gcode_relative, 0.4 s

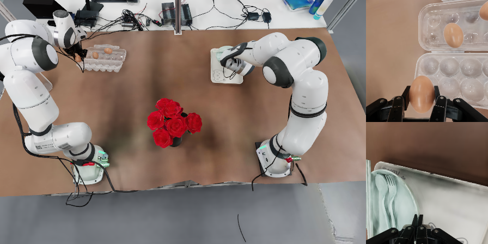R 594 -360 69, 42 7 -91, -90 -11 -42, 4. L 644 663 112, 5 20 -98, -10 -97 -21, 43. Camera -301 24 1160, 40 -3 -91, -4 -100 1

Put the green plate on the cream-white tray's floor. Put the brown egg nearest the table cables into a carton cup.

T1 G91 G1 X2.8 Y4.3 Z-0.1 A0.1 B-0.3 C-0.6 S0.0
T2 G91 G1 X0.0 Y0.0 Z0.0 A0.0 B0.0 C0.0 S41.8
